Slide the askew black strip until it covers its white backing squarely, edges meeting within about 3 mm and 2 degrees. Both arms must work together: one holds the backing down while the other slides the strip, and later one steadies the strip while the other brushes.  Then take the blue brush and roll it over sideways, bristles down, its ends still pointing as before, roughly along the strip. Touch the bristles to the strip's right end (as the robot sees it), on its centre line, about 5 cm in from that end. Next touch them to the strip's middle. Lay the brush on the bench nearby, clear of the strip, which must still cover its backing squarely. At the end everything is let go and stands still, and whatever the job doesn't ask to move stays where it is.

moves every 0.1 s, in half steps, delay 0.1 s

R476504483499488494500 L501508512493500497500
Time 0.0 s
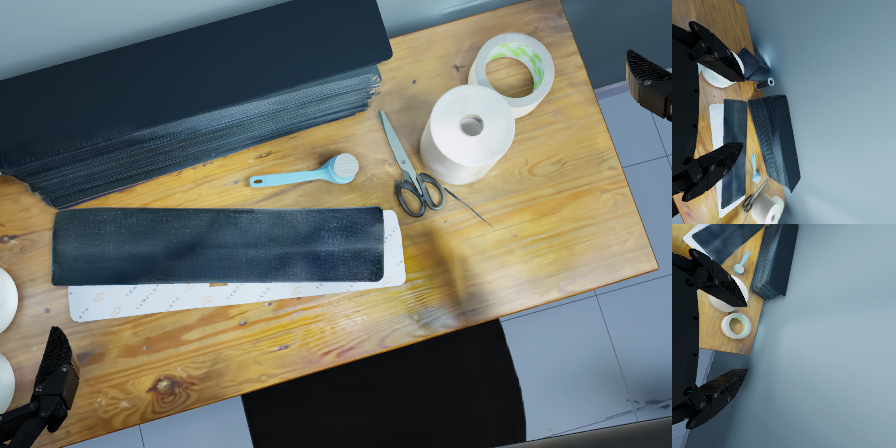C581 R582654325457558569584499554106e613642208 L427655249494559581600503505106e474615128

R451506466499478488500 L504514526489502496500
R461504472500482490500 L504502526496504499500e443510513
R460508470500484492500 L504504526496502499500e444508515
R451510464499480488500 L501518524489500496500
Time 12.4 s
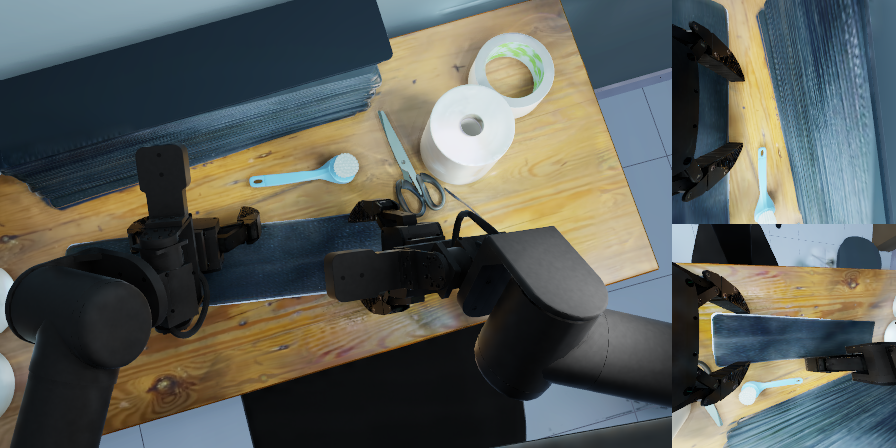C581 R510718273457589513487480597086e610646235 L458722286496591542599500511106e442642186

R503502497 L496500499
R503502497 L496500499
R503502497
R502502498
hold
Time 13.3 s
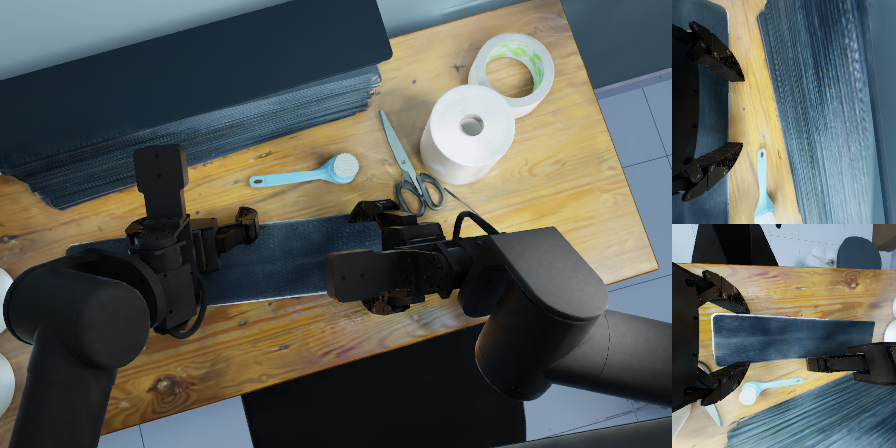C581 R510718273457589513487480597086e610646235 L458722285495591542599500511106e442642186

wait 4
R502476498 L499498506
R502448498 L499496513
R470444521498500502489 L494480508
R444456543497500503489 L494468499
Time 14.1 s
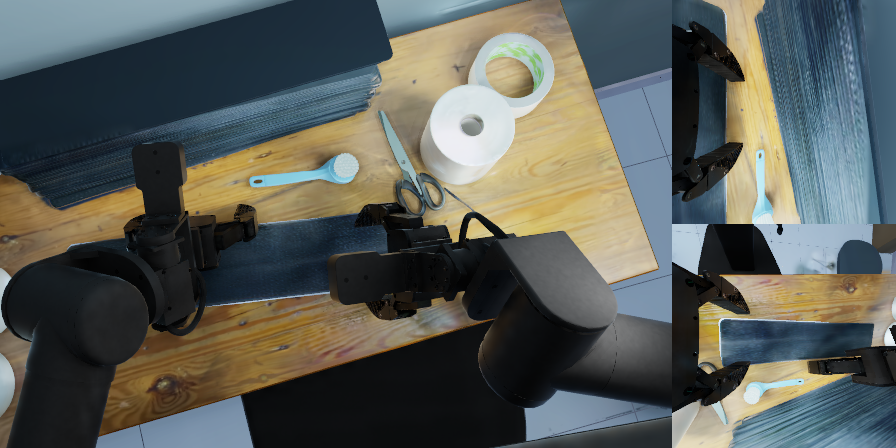C581 R511714271459591511487483598085e609645237 L457722286495591542599500511106e441642187

R445468547498500502491 L491468498
R445476549497498503486 L483478489
R442480550494498501489 L475482481
R446480553498500500492 L473488481
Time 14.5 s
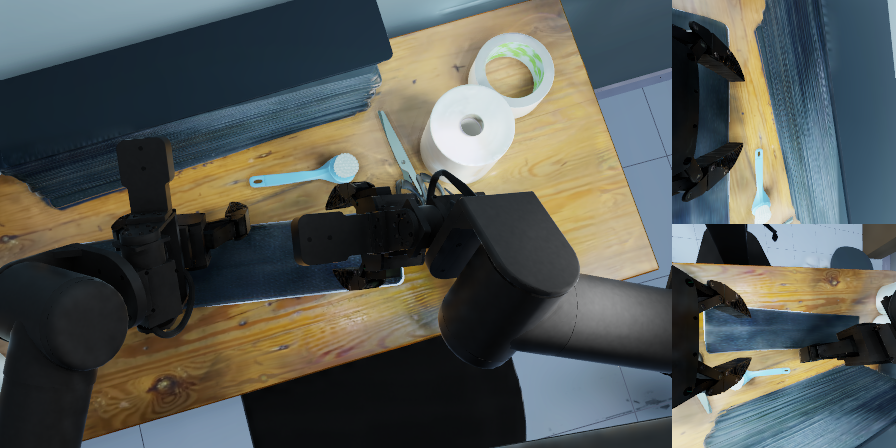C581 R502710278459591506486488598071e600646245 L455716285495590543599500511106e440641185

R444480554496500501487 L478488482
R442484552494500501489 L478488482
R450482550498502502492 L480490486
R458486540497500503487 L490494490
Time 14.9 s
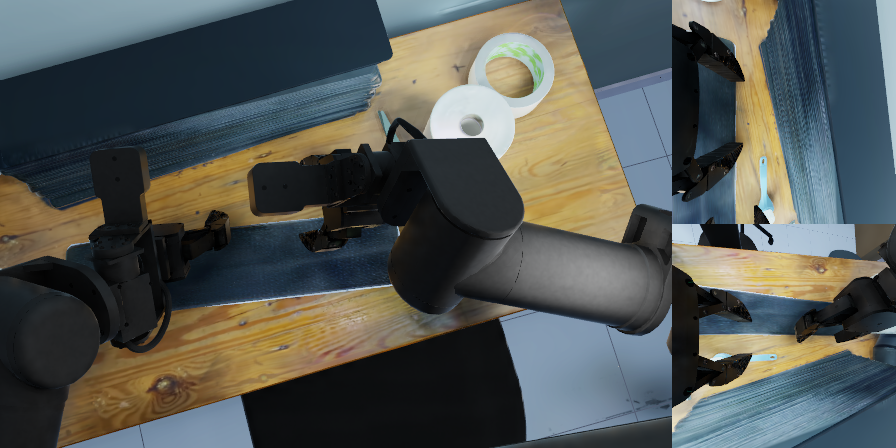C581 R492708287459591502486492599058e588646253 L449713282495590543599500512106e437639182

R460490534494500501489 L496498493
R464490539498500500492 L497500495
R470490529 L497498497
R477494524498500502489
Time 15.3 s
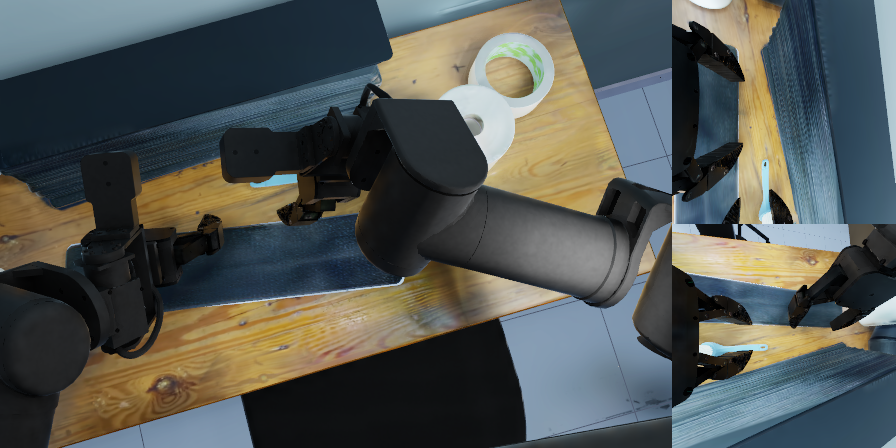C581 R486708292460592498486496599047e581644258 L448713281495590542599500512106e435638181

R478496519497500503489
R482496518498500500492e485486526
R483494516498500500500e490486527
R486492518
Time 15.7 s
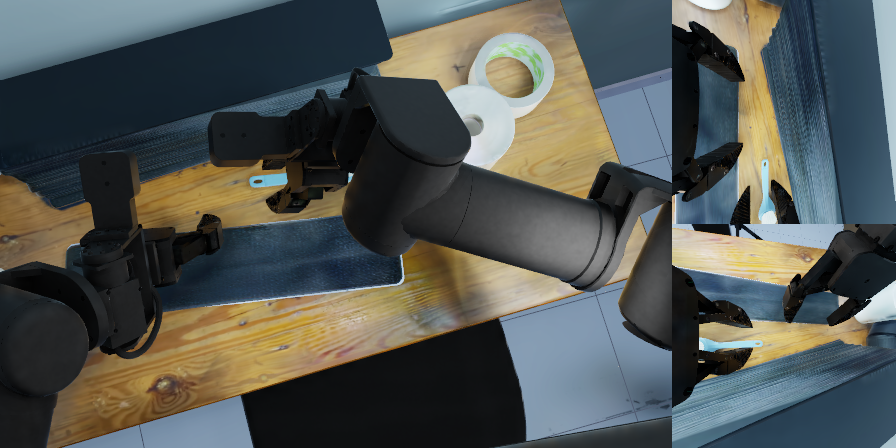C581 R482709294460591495486499599037e578642261 L448712281495590542599500512106e435638181

R485496516
R484494510498500502500
R488496509
R488496511e499488521
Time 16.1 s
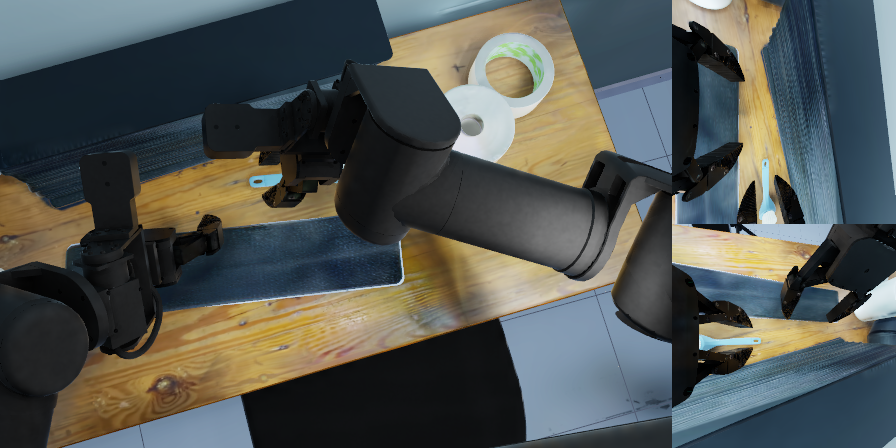C581 R481709295460592494487501599037e576641263 L448712281495590542599500511106e435638181

R490496508e500490518
R497492513
R495492507
R495492505
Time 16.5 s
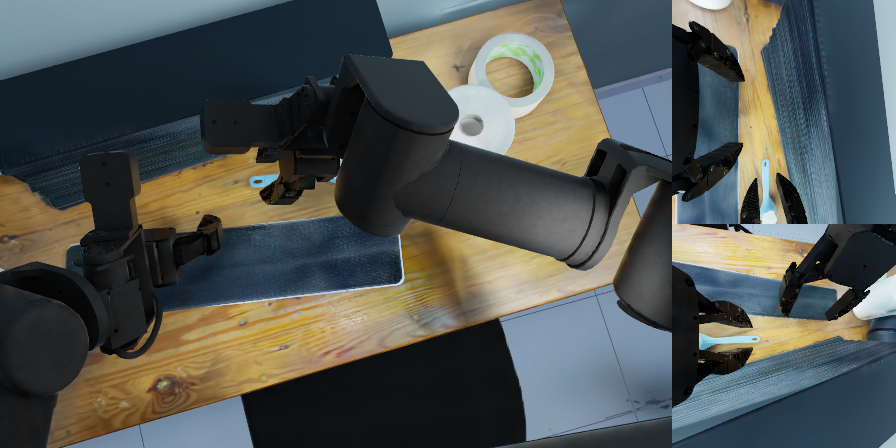C581 R480710296460591494487501599037e576640265 L448712281495590542599500511106e435638181

R493492504
R493492504
R495494503
R496496501
R496496501
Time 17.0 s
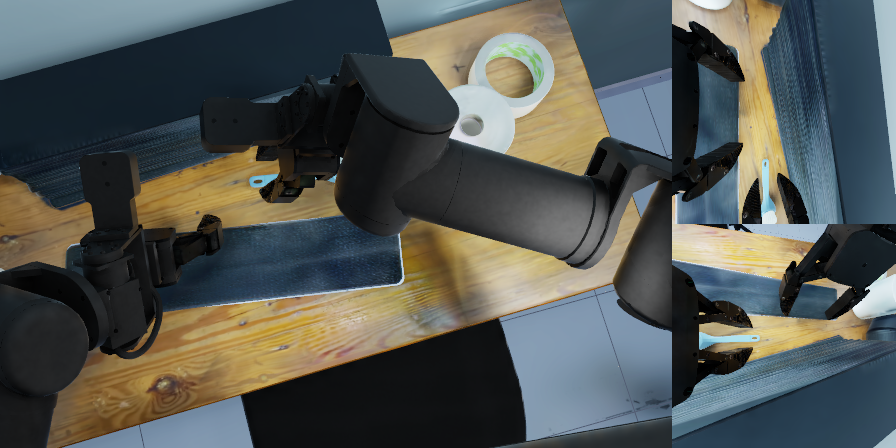C581 R480709297460591494487500599037e576640265 L448712281495590542599500511106e435638181

hold
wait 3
R498514500498498502500
R498526500498496502500
R504528501
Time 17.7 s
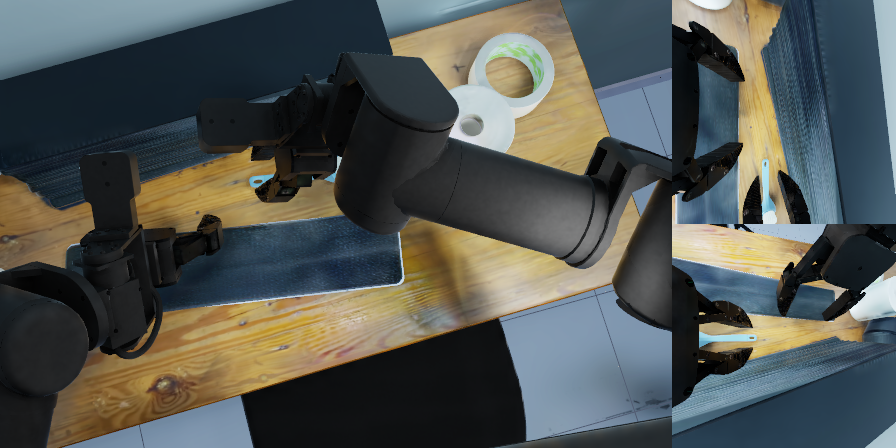C581 R479710297458591494485500599037e576640265 L448712281495590542599500511106e435638181

R504524499
R500520500500498500500e502494510
R502520500e503492514
R507516505
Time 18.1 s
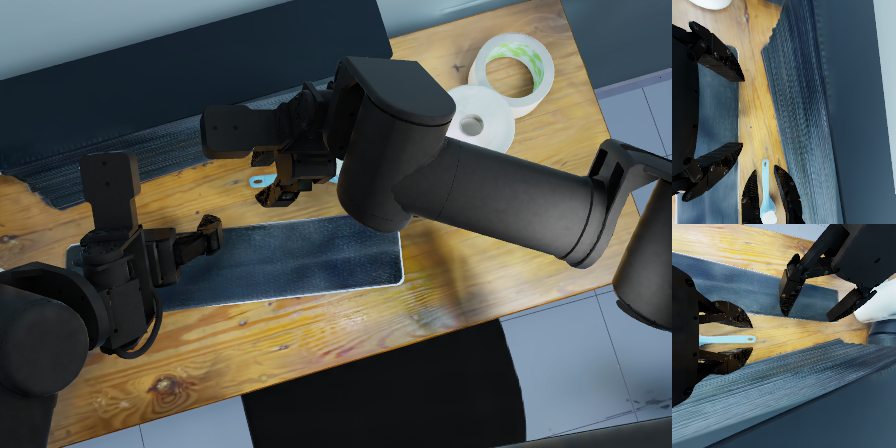C581 R478714296458590493484501599037e576640265 L448712281495590542599500511106e435638181

R505516503
R504516501
R504516499
R502510498498500498463
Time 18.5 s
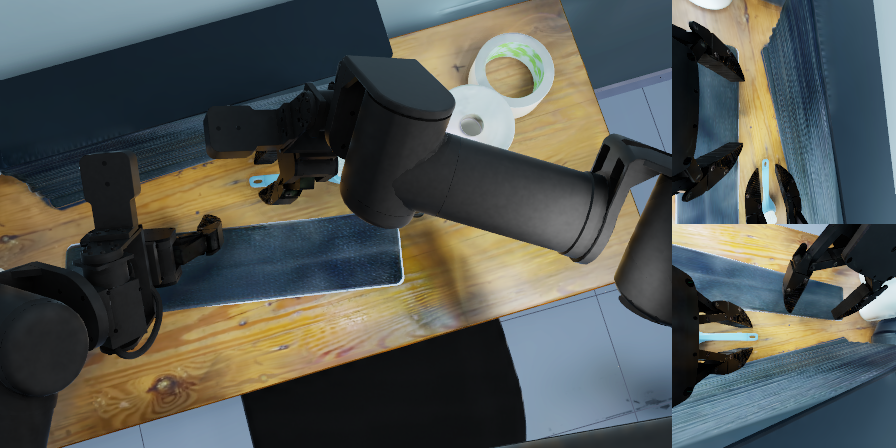C581 R479716297458590493483500599037e576639266 L448712281495590542599500511106e435638181

R503508497498500498463e502496508
R504504499500500500474
R505504505502502500486
R504504501500502500486
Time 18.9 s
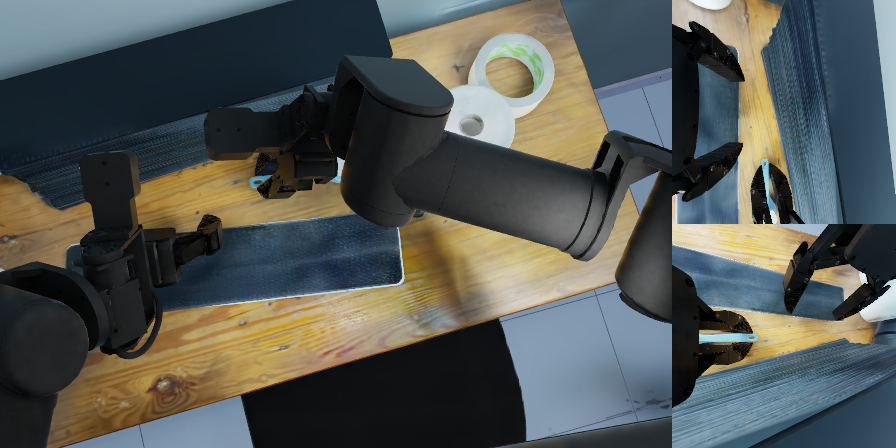C581 R479717297458590492483501599015e576639266 L448712281495590542599500511106e435638181

R502502500500500500486
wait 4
R502482500 L504482501499502486500
R502462500 L506462501498504474500
R497438497507496505490 L497448507500504471491
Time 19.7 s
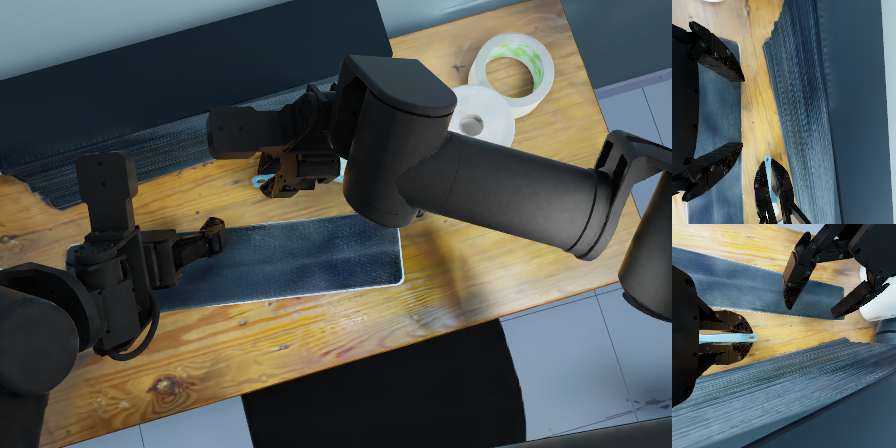C581 R480716296458591492484501599015e577639267 L450710280503591541599492510106e434637181

R498424498515492511490 L502448508500504471491
R500422492522488516490 L508448506500504471488
R505426487527486519490 L512448506500504471491
R508432480527484521490 L514450507498504472491e458466514
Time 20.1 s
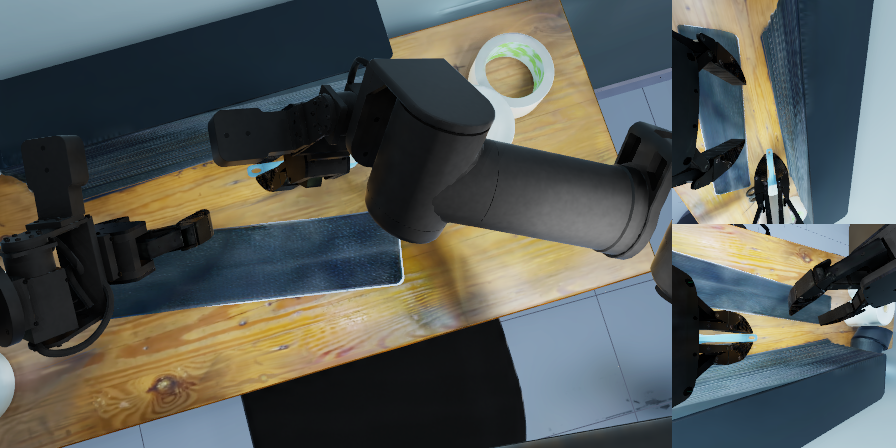C581 R480701297451587501479487597015e585638268 L453700280525588540595470506095e428633182

R509436477529484520490e570496494 L516450509498504472494e456460514
R511442477529486518490e568492493 L518454506498504472492
R510444473529484518490 L526454504500504471494
R512448473529484520490 L528456506500504471491
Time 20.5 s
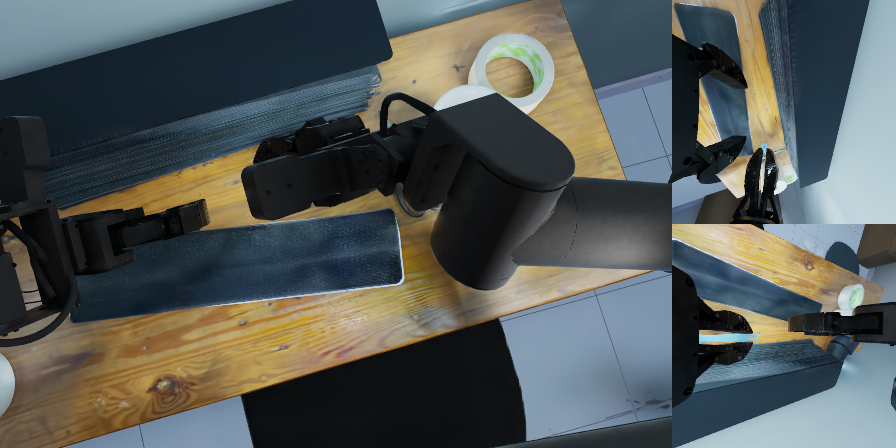C581 R482688294439578514473463589015e600638266 L458690281545581537587450504086e422627185

R516452470527484521490 L528454508499504469494e471470517
R518458469527484519490 L528456508497504470491e469466517
R516462472527484519490 L527462502498506472494
R516466470527484519490 L533462503497506470491
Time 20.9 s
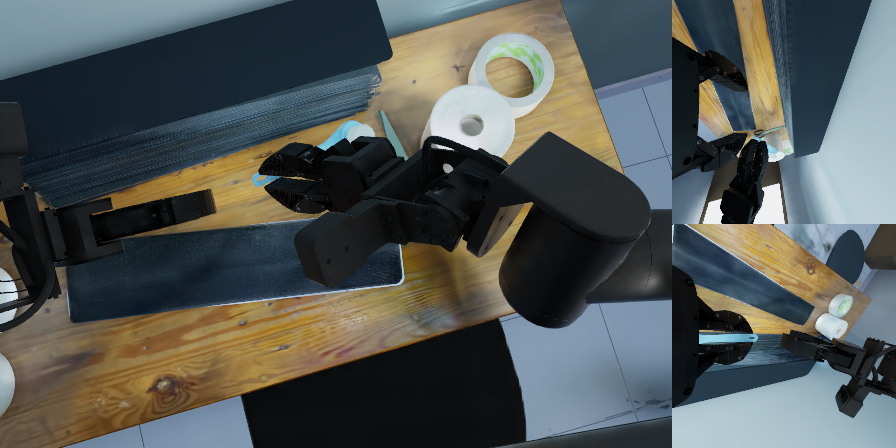C581 R485678289426564522471441575015e614635262 L465680281564569534573432501077e418623188

R518468471529486518490 L532464507498504472494
R518472471529486518490 L537464508499504469491e488486521
R516476472526484517490 L536464506499506469494e486482522
R517480474526484517490 L530472504498506472491
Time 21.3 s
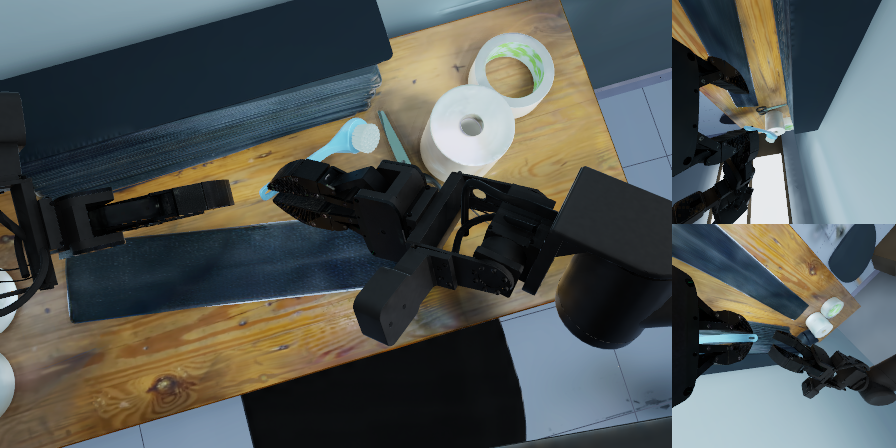C581 R488670284416547526474422557015e626629259 L473672282579553531556417500068e417622192

R515480476529486518490 L534472505497506470494
R516488478528486516490 L534476505497506470491
R516488480526486517490 L532476505497504470494e499498525
R515490484526486517490 L530480506498504472491e497494525
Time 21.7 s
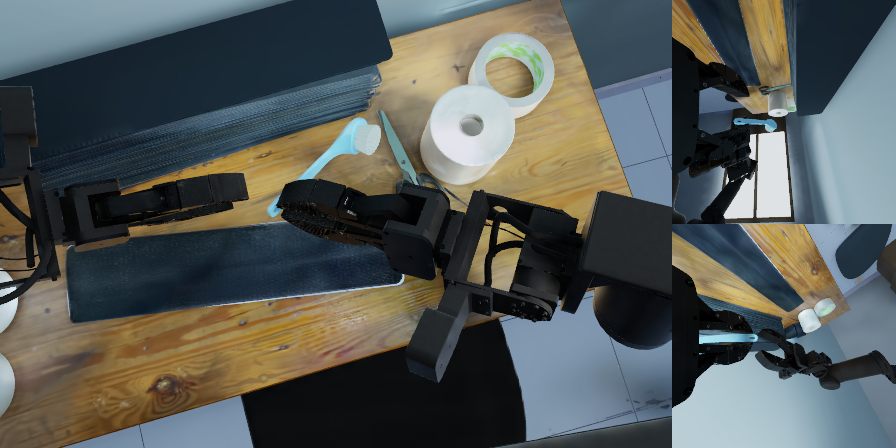C581 R490665279407529524481409536015e632624258 L480666283590534526535406499059e418623197

R513494485524488515490 L523488503499506476494
R508500492516492509490 L517492504498504484500
R507500494514492509490 L515492505498502484494
R505494495517492511490 L515492505498502482494e498494519
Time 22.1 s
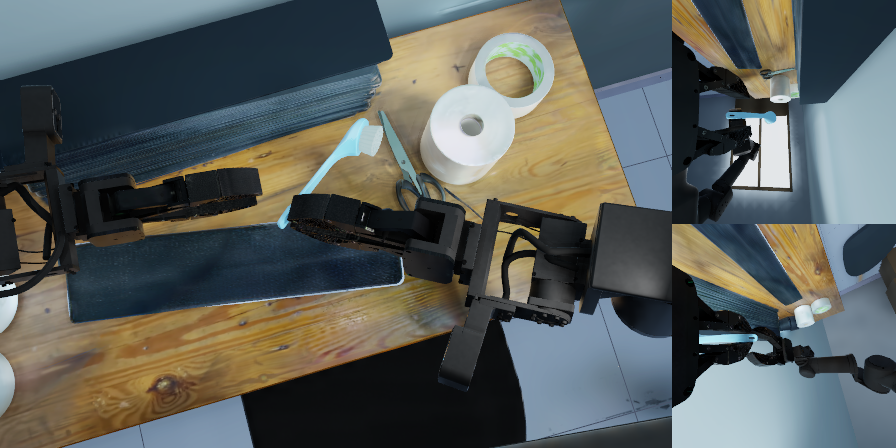C581 R492662277403515520489403521015e635622258 L484662283595519523519402499051e419623201

R505498497516494507490 L515498503499504486500e496492519
R503498495512494508490 L510500500500504490500
R503498495512494508490 L509498504499502488500
R503498497514494507490 L511498504499502486500
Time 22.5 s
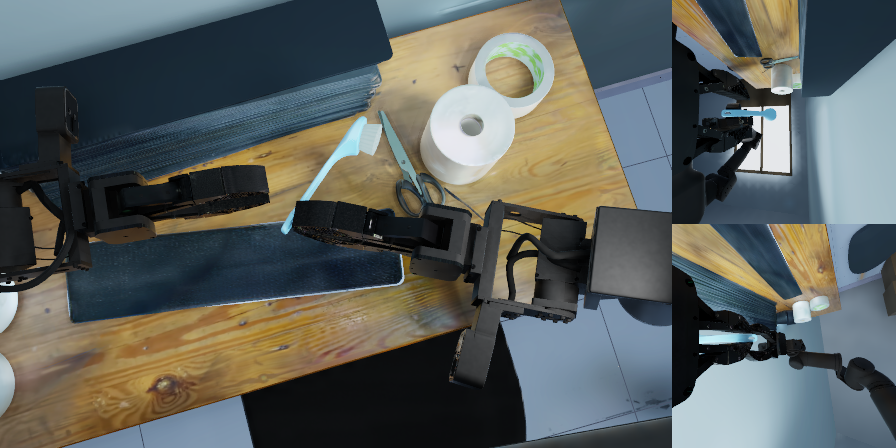C581 R493661275402507517495401510015e635621258 L487661283597508521509400500046e419623204

R503496495514492509490 L511498504499502486500
R502498498512494508490 L509498504499502488500e500494518
R500500500507498503490e498506492 L507500503e496492511
Re500506492
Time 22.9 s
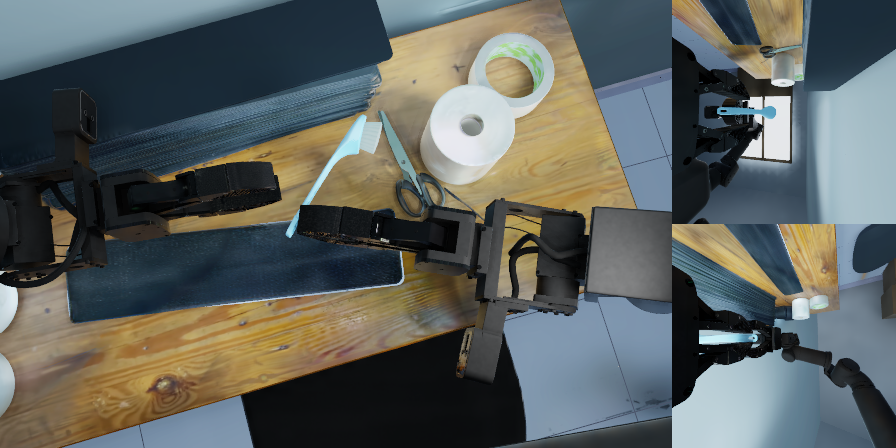C581 R494661274401501513500400501015e635621259 L489660284598499520499400500046e421624207

hold
hold
hold
L520502506
L535502509
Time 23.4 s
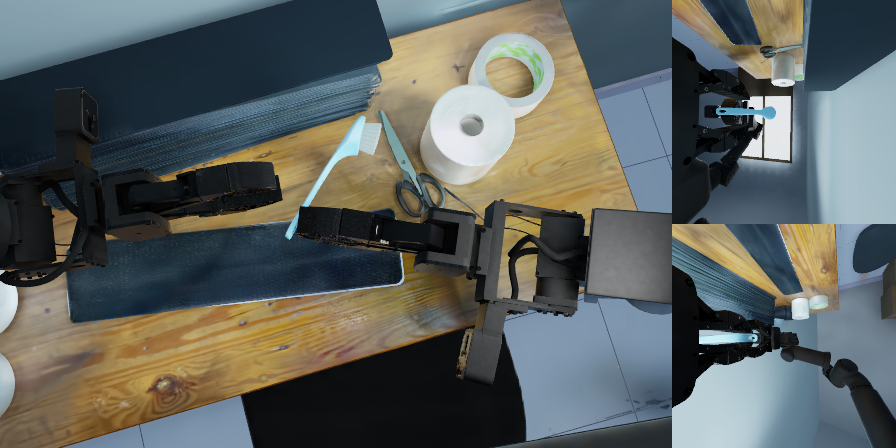C581 R494661274401500513500400501015e635622258 L489661284598499520499400500046e420624208

L530498506
L526498504502500498500
L526498506
L528496504
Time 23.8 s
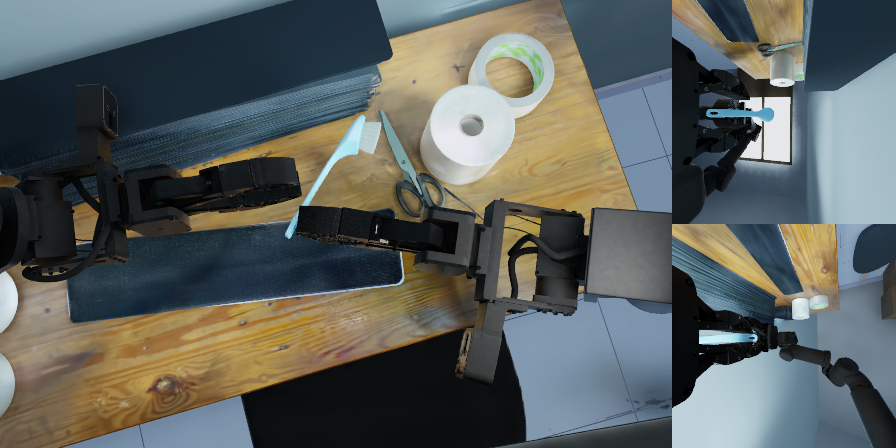C581 R494661274401500513500400500015e635622258 L495661285598500520500400500046e422626208

L521496503
L513496503502498500500
L511498504
L513498501e497496505
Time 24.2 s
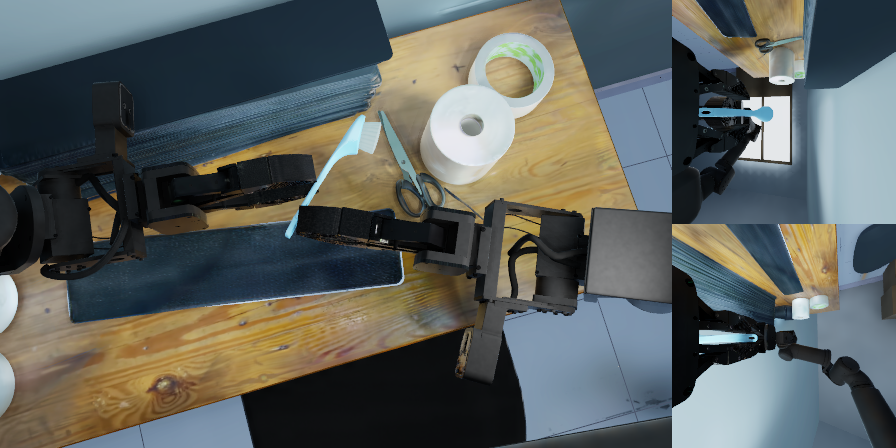C581 R494661274401500513500400500015e635622258 L498661286598499521500400500046e423627208

L513498503e497496507
L512502499
L513498501
L511498502
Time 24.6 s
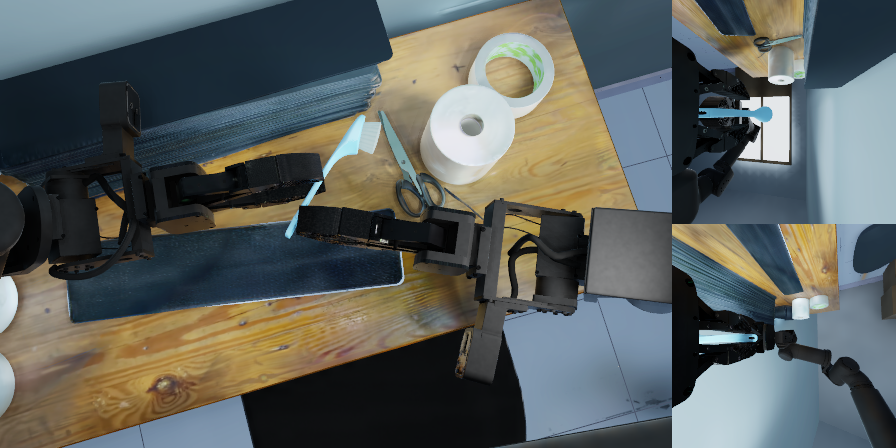C581 R494661274401500513500400500015e635622258 L500661287598499521500400499046e423626208

L506498501502502498460
L504500499502502498460
L502500502500500500465
L502500502500500500484
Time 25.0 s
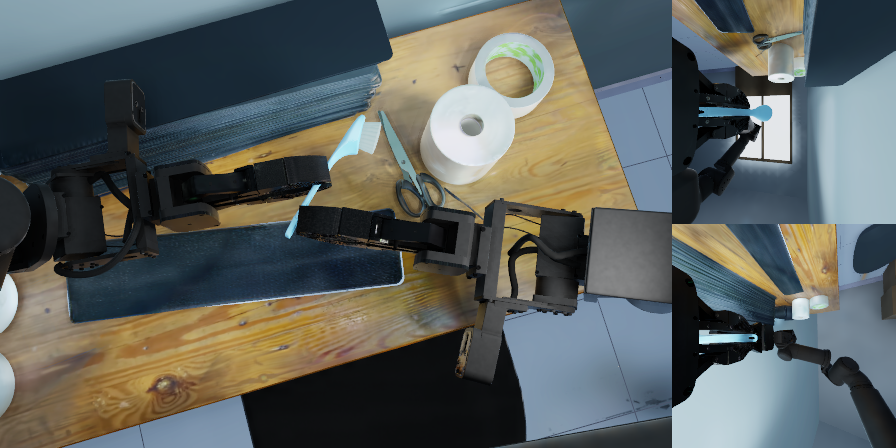C581 R494661274401501513500400500015e635622258 L501661287598498520499400499015e424627209

L502500500500500500488
L502500500500500500488
L500500500500500500488
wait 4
R500500500498500500528
R500500500498500500528
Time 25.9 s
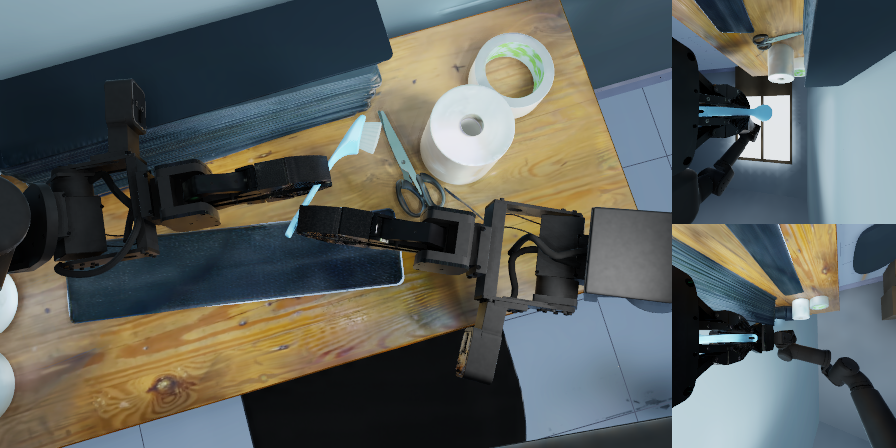C581 R494661274401501513499400501016e635622258 L501661287598499521499400499014e424627209

R500500500500500500523
R500500500500500500509
hold
hold
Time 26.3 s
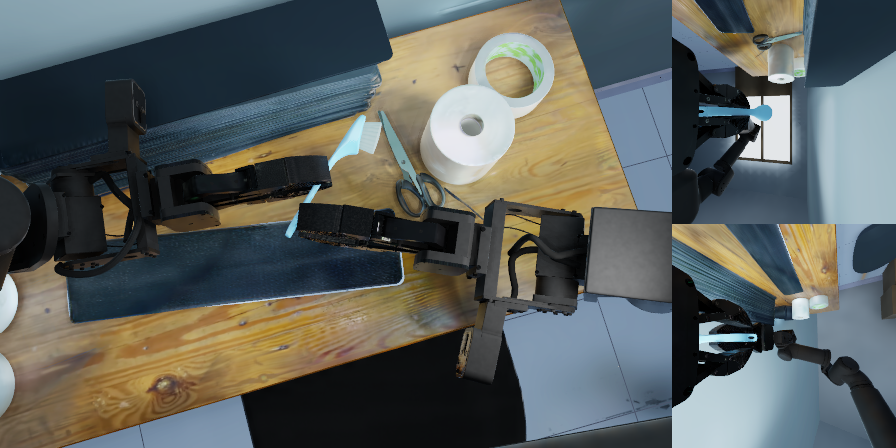C581 R494661274401500513500400501040e635622258 L501661287598499521499400499014e424627209

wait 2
R524500499498500498500 L500500498502502502490
R550502495495502497500 L500502498
R558510495488506490500 L497506495512508510490
R552514492476510485500 L493514489520514518490
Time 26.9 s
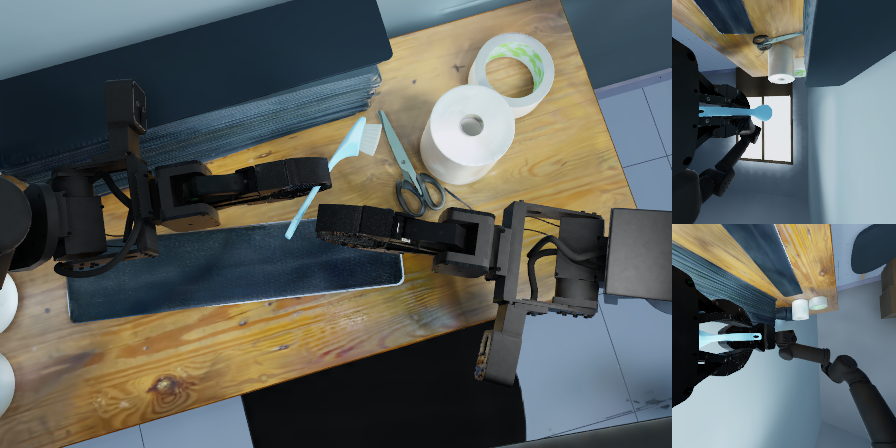C581 R500661274401502514498400504040e639618257 L501662286598500519500400497014e423626209

R544520494471512482505 L491516488525516521490
R542526497471512482505 L490520484526516523490
R537534500471514482505 L490522482526518523490
R531542501471514480500 L490522482528518522490
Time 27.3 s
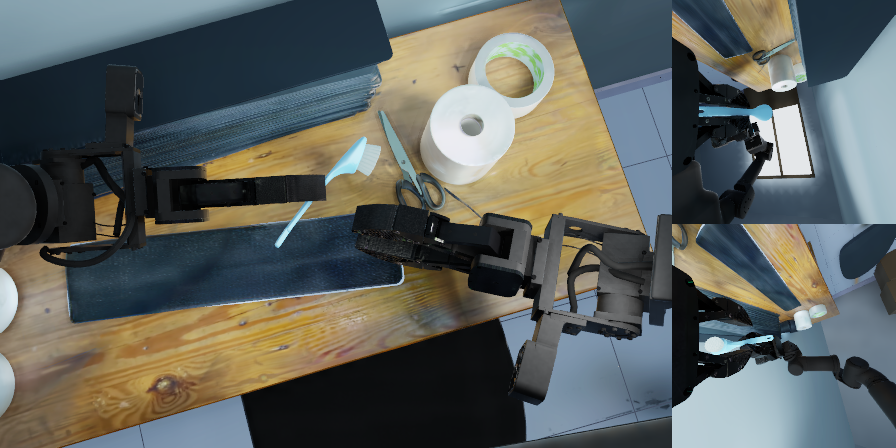C581 R509666274404518521487404525044e645611255 L500666283599512509514403479014e421624210

R524544499471512482500 L492524481528518522490
R521546501471512482500 L493526479526518523490
R517550502469512482500 L494528481526518523490
R513548503471514482500 L494530481525518521490
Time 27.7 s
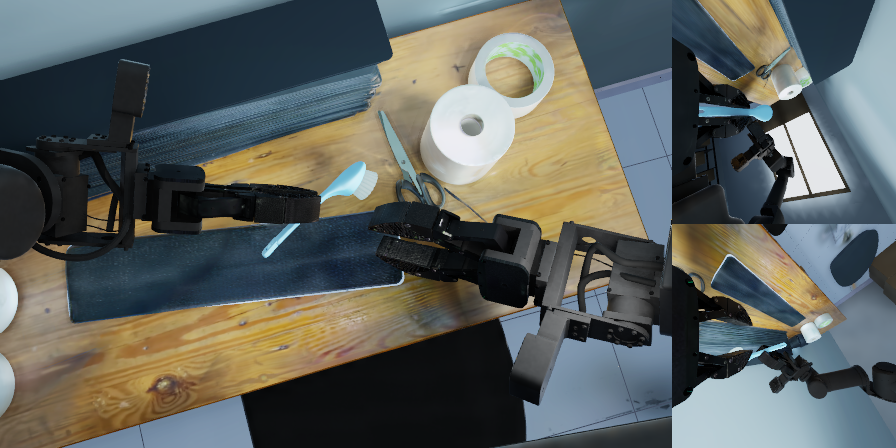C581 R514676274410536524478415547046e646609254 L498671280596528501526413459014e418621210

R509548504471514482506 L496532480525518521490
R504546501469512482506 L496534480526518523490
R503546505471512482506 L496532482526518523490
R499544506472514484500e484532491 L498534482526518523490
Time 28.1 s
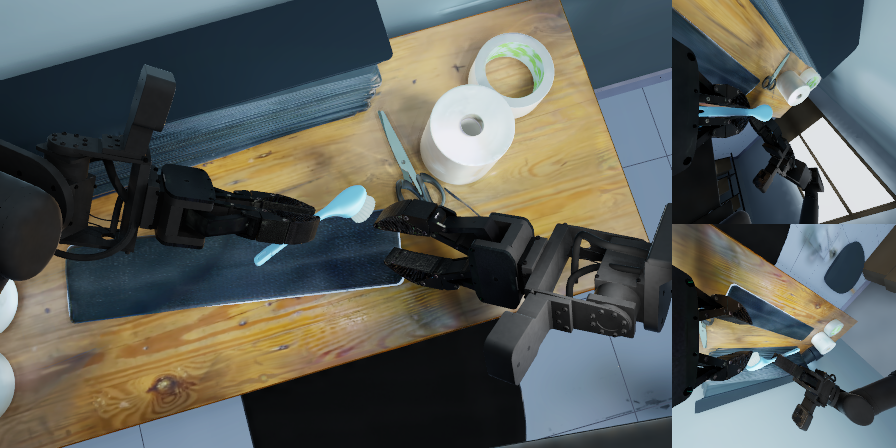C581 R517687274419554522472431567050e644612254 L497678276590544496533427440014e417619208

R497542505472514484500e480536492 L500534484526520523490
R499544504471514482500 L501534485525520521490
R497542507471514482500 L505534487525518521490e502506489
R494538508471512482500 L505534487525518521490e502506489
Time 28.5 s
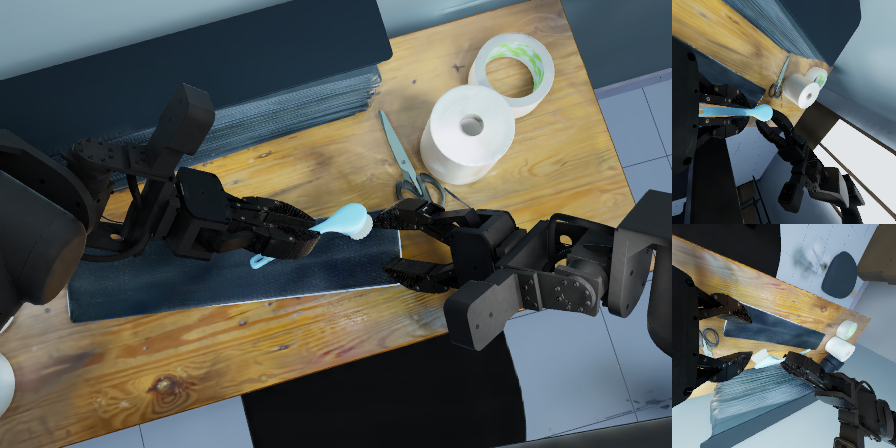C581 R517697274429569515472452583052e640619253 L497686274580559495535446423014e416618207

R494538508473512481506 L507532486525518521490
R494536510474514483505 L506532488526518523490
R493534506472514484506 L504532491524520523490
R494532508471514482500 L505528495523520521490
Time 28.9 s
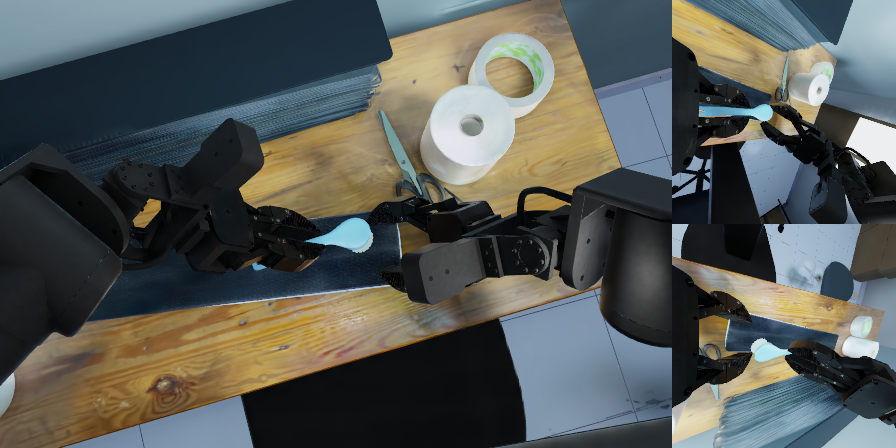C581 R516705274440580505475475594056e632626255 L497693272569572498532467411014e416618205

R494518510485508489500 L503516497515512511490
R494514510488508490500 L507514494515510511490
R500522502480510486500 L502520500518512516490
R495516505483508489500 L505514495513512513490
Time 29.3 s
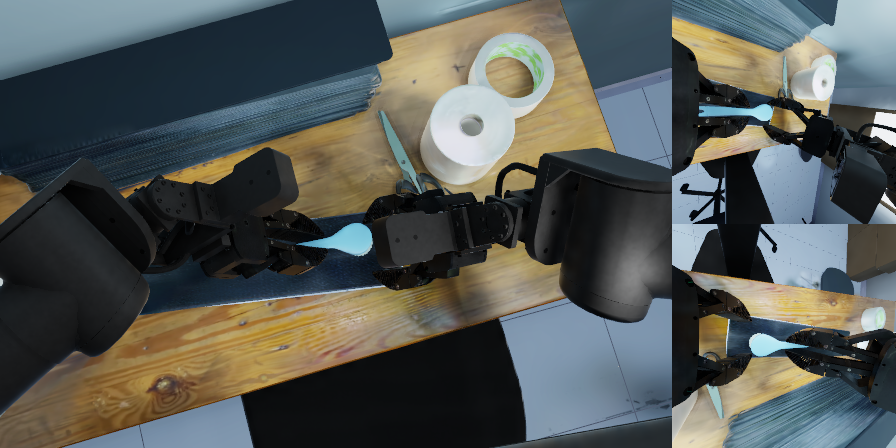C581 R515710274448585497480492598059e625631257 L498698272560580502526483405014e416618206

R495512507491504496500 L502512500513510511490
R499512504495502497500 L502512500513510511490
R500514502497502497500 L503512497513510511490
R498512500497502497500e488510494 L504508499510508508490
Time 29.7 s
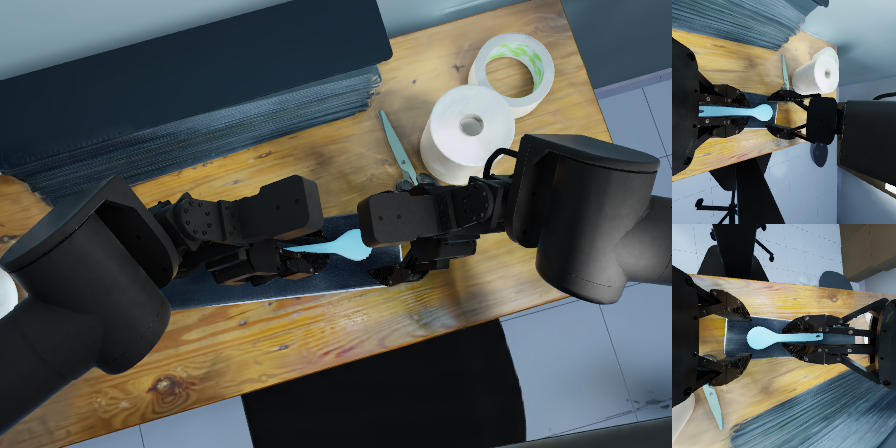C581 R514712275451587493483499599059e620633259 L498700272553584506521494402014e416619206

R500510498 L504508499505506505490
R502508498 L502510502505504505490
R504506499 L500508502505502505490
R502504500 L500504500
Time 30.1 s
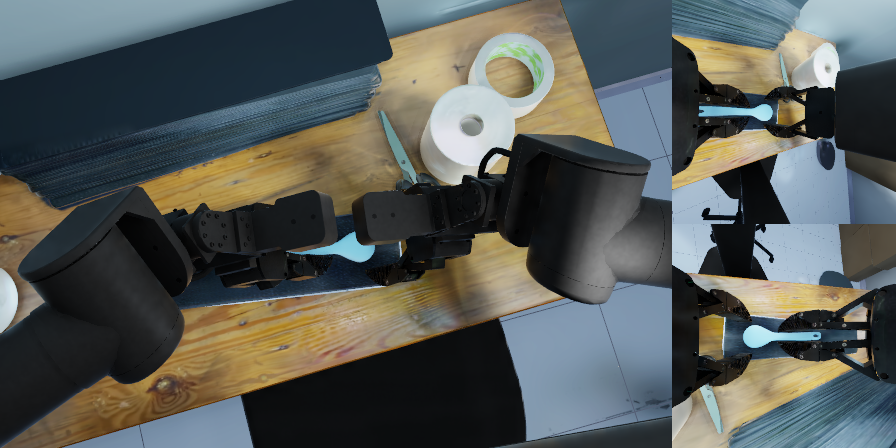C581 R514713275452587492483500599059e619635258 L499702272550586508518499402014e417619207

hold
R502504500
hold
hold
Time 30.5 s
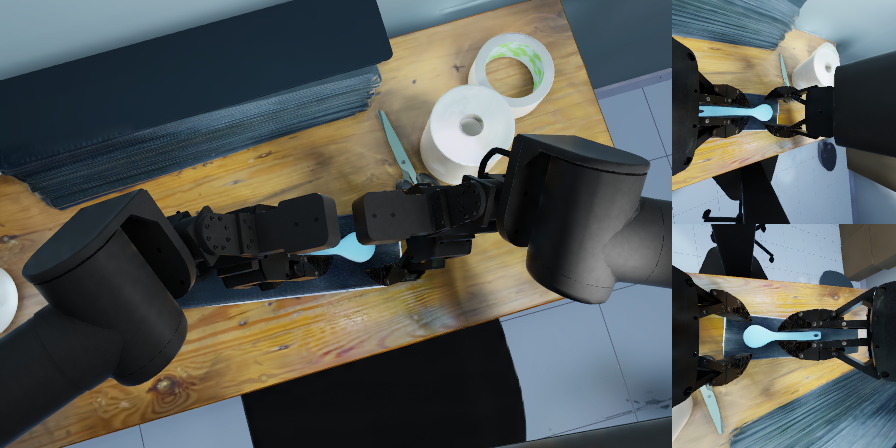C581 R514714275452587492484500599059e619635258 L499703272550586509518500402014e417619207

hold
hold
R502512500 L500508498
R504524499 L500516498
R506520499 L500514498
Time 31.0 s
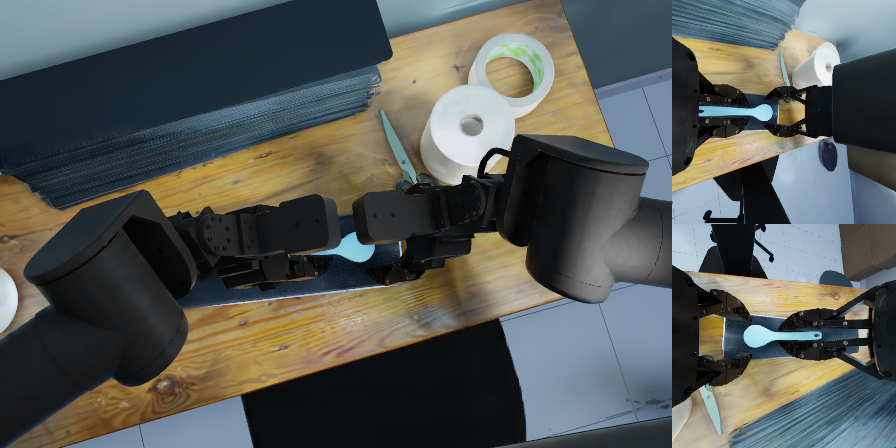C581 R514715275452587492484500599059e619635258 L499703272550586509517500402014e417620207

R503514497 L502516498498502500490
R502510500 L502518500
R502508500 L500514498
R502506500 L498512500
